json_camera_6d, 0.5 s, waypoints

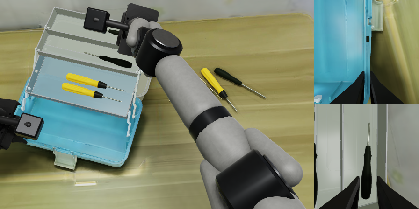R -64 -158 870, -31 -13 94, 22 -97 -6, 22. L -290 74 845, 32 45 84, -25 89 -38, 7. Camera 879, 0 -38 -92
{"right": {"position": [-0.064, -0.158, 0.870], "rotation": [-0.924, -0.189, -0.331, 0.221, -0.974, -0.059], "gripper": 0.022}, "left": {"position": [-0.290, 0.074, 0.845], "rotation": [0.914, 0.086, -0.397, -0.249, 0.890, -0.381], "gripper": 0.007}}

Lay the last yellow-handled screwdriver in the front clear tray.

{"right": {"position": [-0.028, -0.149, 0.823], "rotation": [-0.898, -0.313, -0.310, 0.328, -0.945, 0.004], "gripper": 0.032}, "left": {"position": [-0.291, 0.075, 0.844], "rotation": [0.914, 0.086, -0.396, -0.250, 0.890, -0.383], "gripper": 0.000}}
